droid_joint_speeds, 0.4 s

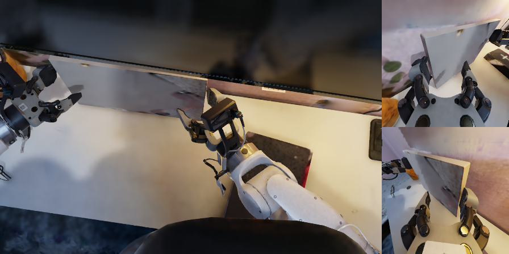R joints -68 -58 34 -107 -52 15 6, 428 43 198, 73 66 -15, 64 -75 -16, 74. L joints 92 -33 -78 -87 41 -38 13, 449 324 198, 73 -66 -18, -65 -75 13, 75. Camera 196 32 1031, 21 2 -98, 8 -100 0

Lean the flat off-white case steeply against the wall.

[0.08, -0.03, 0.04, 0.08, 0.08, -0.07, 0.06, 0.42, -0.19, -0.05, 0.08, 0.09, -0.06, -0.03, -0.15, 0.42]
